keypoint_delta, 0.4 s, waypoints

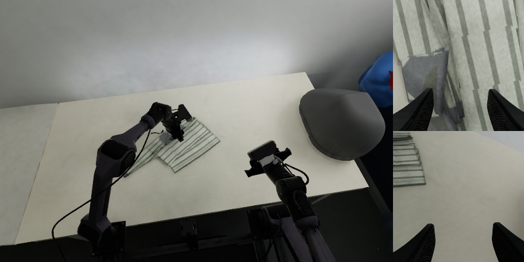R 219 747 349, -13 61 78, 88 -30 38, 55. L -103 911 538, 21 97 15, 50 2 -87, 54. Camera 968, -1 86 51, 100 2 0

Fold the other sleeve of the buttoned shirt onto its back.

R471485574517555421460544470 L511496404489503487491505489
